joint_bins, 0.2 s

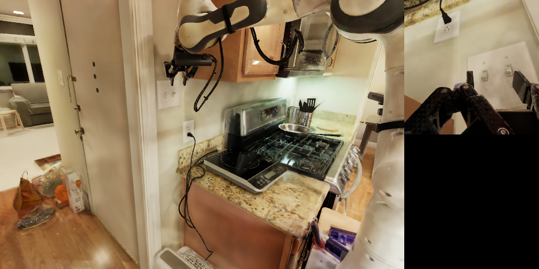R joints -15 12 10 -90 -20 131 32, 740 -113 458, 47 -27 -84, 49 87 0, 52. Camera 134 526 533, 56 -76 -33, -80 -60 3

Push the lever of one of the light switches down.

128 139 126 141 129 127 124 35
